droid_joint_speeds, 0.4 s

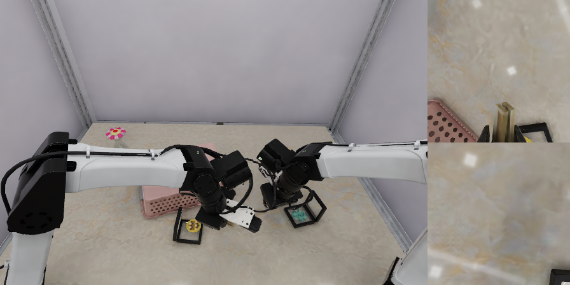R joints 45 95 61 -40 8 24, 266 -176 61, 29 9 -95, 33 -94 1, 41. L joints -67 117 96 -51 -1 51, 185 -25 89, 14 -27 -95, -87 44 -25, 21. Camera -170 11 650, 77 -1 -64, 0 -100 2

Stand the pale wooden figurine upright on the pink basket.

[0.00, 0.00, 0.00, 0.00, 0.00, 0.00, 0.57, 0.19, -0.45, -0.58, 0.66, -0.02, -0.31, 0.96]
